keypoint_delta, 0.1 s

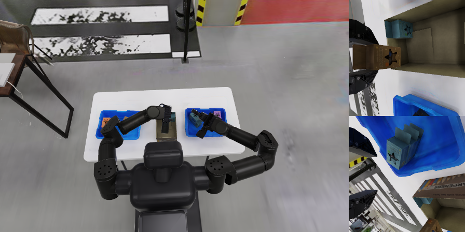R 169 1216 670, -33 65 68, -82 -56 13, 69. L -75 1211 667, -17 85 50, -98 -17 -5, 50. Camera 1397, 1 89 47, 100 -1 0

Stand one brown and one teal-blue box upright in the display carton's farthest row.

R500500500504502500497497501 L501512500504500500494498500
